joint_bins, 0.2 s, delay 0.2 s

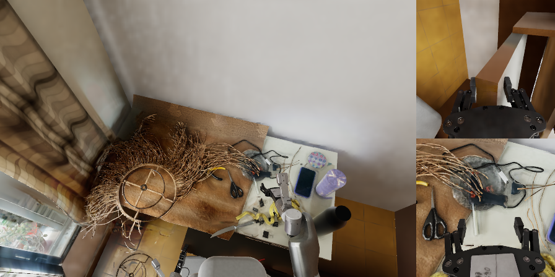R joints -7 19 -2 -124 29 61 -11, 461 -228 154, 79 11 -60, 12 -99 -1, 70. L joints 36 11 10 -70 -89 4 -34, 220 180 -146, 87 -26 -41, 40 -12 91, 39. Camera 53 44 1311, 49 1 -87, 0 -100 -1

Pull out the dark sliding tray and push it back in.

135 124 122 131 128 138 124 255 128 128 128 128 128 128 128 0
